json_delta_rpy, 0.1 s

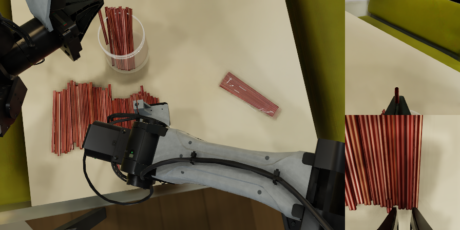R 146 17 22, -2 -3 -100, -2 -100 3, 14. L 410 78 184, 52 -82 -23, -79 -57 22, 1. Camera 121 -3 729, 15 -2 -99, -16 -99 0

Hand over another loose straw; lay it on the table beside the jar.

{"right": {"grip": 0.13}, "left": {"position": {"x": -0.2, "y": 0.4, "z": -5.3}, "rotation": {"roll": -0.1, "pitch": -0.2, "yaw": 0.0}, "grip": 0.00}}
